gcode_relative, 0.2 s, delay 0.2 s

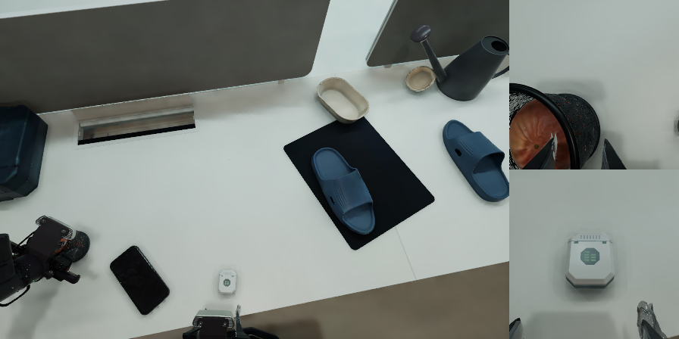R 184 -76 52, 80 -14 -58, -17 -99 1, 65. L 367 275 85, 50 -11 -86, -53 -82 -20, 30. Camera 209 -153 761, 41 -6 -91, -13 -99 0

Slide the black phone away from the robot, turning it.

T1 G91 G1 X0.0 Y0.0 Z0.0 A0.0 B0.0 C0.0 S64.6
T2 G91 G1 X-11.2 Y0.8 Z17.6 A-0.1 B0.1 C0.4 S31.3
